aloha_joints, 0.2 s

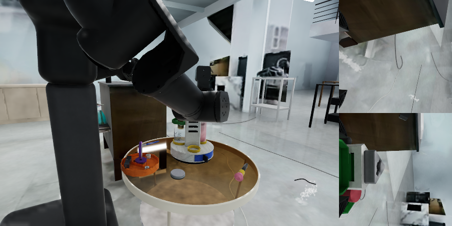R joints -11 -44 43 -86 -35 -19 34, 434 -84 264, 43 89 -14, 90 -43 0, 77. L joints 12 31 -24 -134 53 26 87, 383 279 294, 67 53 -52, 57 -82 -11, 78. Camera -2 -698 377, 44 87 -21, 89 -45 1
[0.203, 0.549, -0.411, -2.334, 0.917, 0.459, 1.512, 0.83, -0.199, -0.760, 0.754, -1.498, -0.608, -0.332, 0.590, 0.82]

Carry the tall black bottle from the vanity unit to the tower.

[0.208, 0.530, -0.345, -2.332, 0.923, 0.462, 1.543, 0.82, -0.175, -0.769, 0.751, -1.532, -0.600, -0.324, 0.537, 0.66]
